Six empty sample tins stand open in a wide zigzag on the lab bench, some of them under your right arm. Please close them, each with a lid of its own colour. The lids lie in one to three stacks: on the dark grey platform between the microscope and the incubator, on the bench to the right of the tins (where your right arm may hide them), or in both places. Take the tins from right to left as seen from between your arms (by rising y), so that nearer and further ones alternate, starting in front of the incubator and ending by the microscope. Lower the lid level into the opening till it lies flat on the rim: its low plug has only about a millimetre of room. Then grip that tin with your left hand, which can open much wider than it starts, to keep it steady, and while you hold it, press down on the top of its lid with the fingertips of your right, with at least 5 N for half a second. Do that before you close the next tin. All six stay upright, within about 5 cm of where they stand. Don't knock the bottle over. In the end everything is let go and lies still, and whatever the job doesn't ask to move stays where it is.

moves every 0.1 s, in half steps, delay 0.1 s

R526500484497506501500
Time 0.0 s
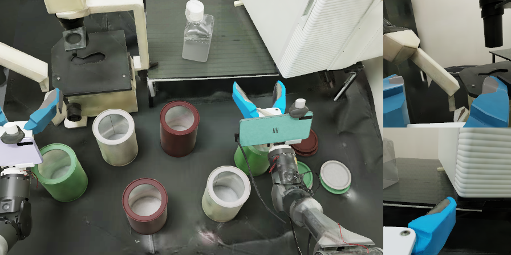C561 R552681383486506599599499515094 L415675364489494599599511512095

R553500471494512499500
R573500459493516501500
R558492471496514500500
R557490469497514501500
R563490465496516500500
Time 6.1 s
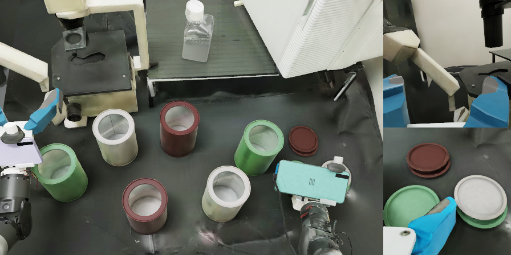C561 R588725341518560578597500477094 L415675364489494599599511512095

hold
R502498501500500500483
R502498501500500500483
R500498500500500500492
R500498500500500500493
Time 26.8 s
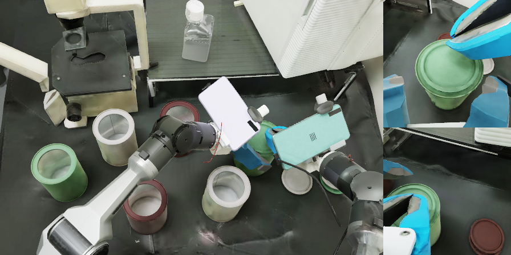C561 R559688352466561572590499543000 L551699349569566530542498409095

L532516512
L519512507
L511510501
R500512500 L506510497499500502488
R500522500 L505508496499500502488
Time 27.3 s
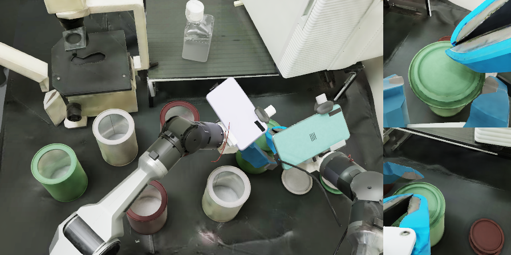C561 R559688352466561572590499543000 L556700351570565531542499409095

R500526500 L505510496499500502489
R500528500 L505510496499500502489
R504528502 L505508496499500502489
R506528505 L504508497
R506522505 L502508496
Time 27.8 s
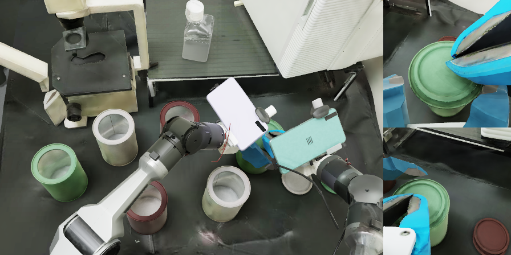C561 R558691351464560571589500545000 L556700351569565531542499409095

R509524505 L501508498
R507530504 L501508498
R506530501 L499506497
R506536501 L499506497
R507542499 L501506498
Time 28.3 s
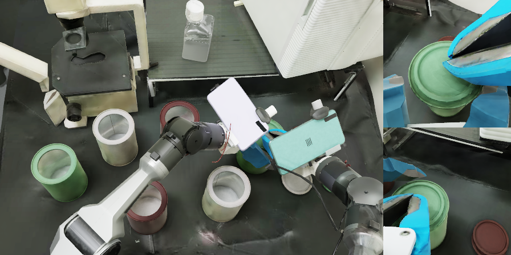C561 R558691352465559573590499544000 L556700351569565531542499409095

R508542497494500499500 L501506498
R509540496492500498500 L499506497
R507540495492500498500 L499504497
R505540494491502500500 L501506498
R505540494491502500500 L501504498
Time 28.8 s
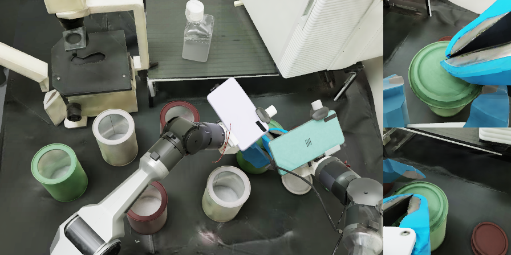C561 R558691352465557574590498544000 L556700351569565531542499409095

R508540493491502500500 L501504498
R508538493492502498500 L501504498
R506536492492500498500 L501504498
R506532492493500496500 L501504498
R506530492493500496500 L501504498
R506530492493500496500
R507530490493500496500 L501504498
R506528492493500496500
R506528492493500496500
R506528492495500497500
R506528492495500497500
R507528490493500496500
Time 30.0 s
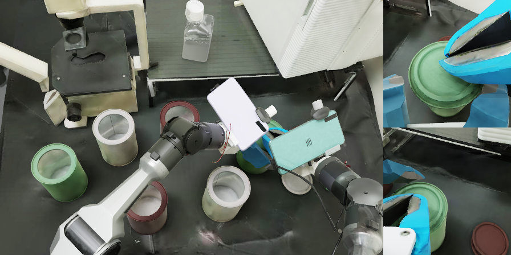C561 R558691353465557574590499544000 L556700351569565531542499409095

R505528491493500496500
R505530491492500498500
R506528492492500498500
R507528490492502498500 L499502497500500500514
R505528491492500498500
R505528491492500498500
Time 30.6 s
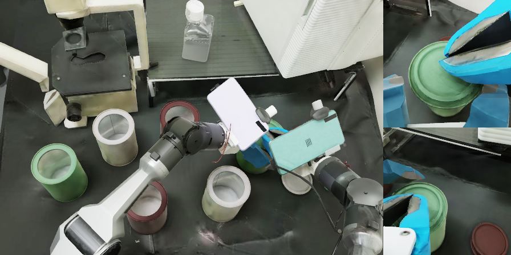C561 R558691353465557574590498544000 L556700351569565531542499409095

R505528491493500496500
R505528491493500496500 L501480503
R505528491492500498500 L494472499
R505526491494500499500 L487474495
R505526491495500497500 L482474495
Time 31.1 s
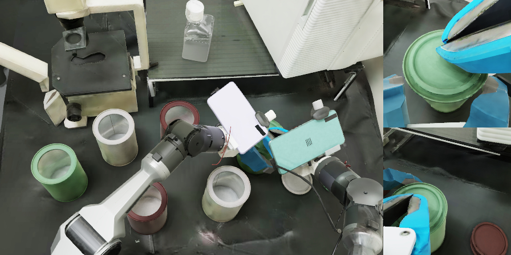C561 R558691353465557575590499543000 L555705350568567530542499409095

R503526490495500497500 L483472498
R503526490494500499500 L486470502503498495500
R506526489492500498500 L485468503504498493500
R503526490493500496500 L484468505504498493500
R503526490495498497500 L484466510505496494500
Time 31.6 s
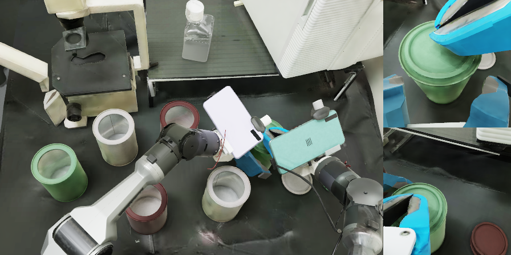C561 R558691353465557575590499543000 L552706347567568528540498408095

R505526491495498497500 L486466513505496494500
R504526488493498496500 L492466516505496494500
R501526489493498496500 L493466519505496494500
R501526489494498499500 L493466521505496494500
R503526490494498499500 L493466521505496494500
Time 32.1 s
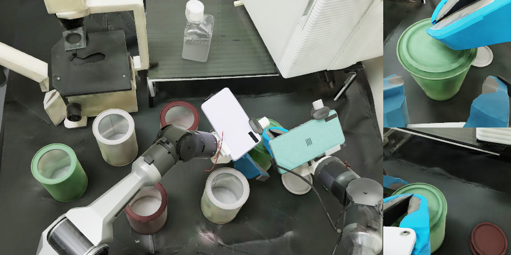C561 R558691353465557575590499543000 L551706345568568528540498408095

R501526489492498498500 L494466520505496494500
R501526489493498496500 L493468519505496494500
R501526489494498499500 L493472517505496494500
R503526490495498497500 L497480514505496496500
R501526489492498498500 L498492508
R501526489492498498500 L500504500
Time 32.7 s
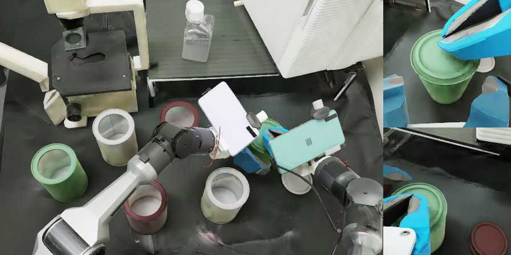C561 R558691353465557575590498543000 L551701348569565531541499409095

R501526489494498499500 L501508498
R501526489495498497500 L501506498
R501526489492498498500 L501506498
R501526489492498498500 L499506497
R501526489494498499500 L499506497
R501526489495498497500 L501506498
R501526489492498498500
R501526489492498498500
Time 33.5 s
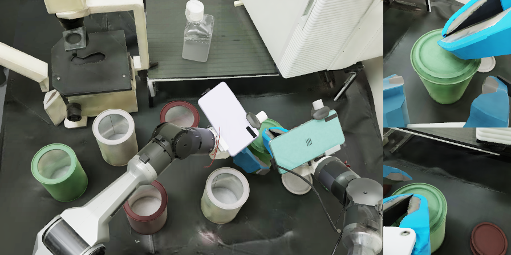C561 R558691353465557575590498543000 L551701348569565531541499409095

R501526489494498499500
R501520489495498497500
R501516489492498498500
R501486489492498498500
R501458489495498497500
R501458489495498497500
R495430493 L485480494
R489398499 L471460487
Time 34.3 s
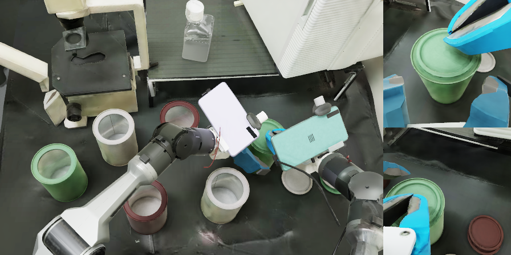C561 R560691351467563571590499543000 L551701348569565531541499409095

R489404503507498504500 L472464488
R487428504509500505500 L479476493
R487452502507500504500 L485494499
R489456503507500504500 L488508498
R488454505510498503500 L488508498
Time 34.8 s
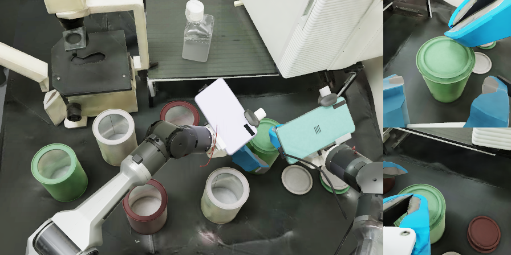C561 R560684351467564569590500543000 L549695347570564532541500409095

R487454504510498503500 L488506498
R489460503510498503500 L490504497
R492470503507500504500 L495500497
R495480502 L489468494
R497490501 L484440492
